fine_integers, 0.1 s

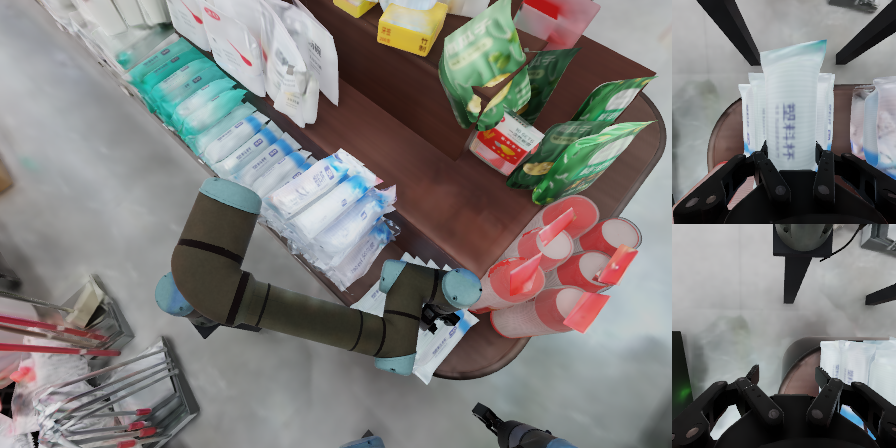R 352 -428 240, 0 0 -100, 0 100 0, 88. L 469 -129 234, 0 0 -100, 0 100 0, 66. Camera 236 -54 1188, 22 29 -93, 71 -71 -5
35215,-42850,24042,68,-31372,-34,8758,46927,-12915,23380,0,-31389,10,6645

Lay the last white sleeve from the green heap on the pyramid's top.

35226,-42844,24047,68,-31377,-29,8760,46892,-12839,23138,7,-31386,12,8145
